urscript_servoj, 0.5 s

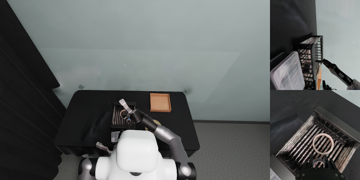R joints 48 5 -61 -87 81 60 -48, 483 117 127, 48 38 -79, 62 -78 1, 29. L joints 51 11 21 -129 -83 -19 4, 328 126 120, 96 -6 -28, 28 -2 96, 21. Camera -125 4 1234, 63 2 -78, 4 -100 1
servoj([0.8425, 0.0927, -1.0573, -1.5127, 1.4057, 1.0429, -0.8353]) # right
rq_move(149) # right
servoj([0.8830, 0.1876, 0.3590, -2.2447, -1.4535, -0.3241, 0.0684]) # left
rq_move(179) # left

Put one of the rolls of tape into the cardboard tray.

servoj([0.9586, 0.1016, -1.1902, -1.4655, 1.5189, 0.9390, -0.8218]) # right
rq_move(155) # right
rq_move(180) # left
